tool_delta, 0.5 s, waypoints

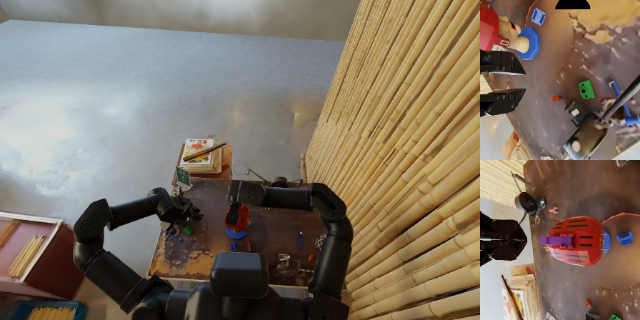R 22 968 614, 12 85 51, -97 -1 25, 0. L -191 1098 579, 37 87 33, -61 -4 79, 26. Camera 1261, 2 75 66, 100 -2 0

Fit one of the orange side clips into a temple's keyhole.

R500500500 L527553618506560503501
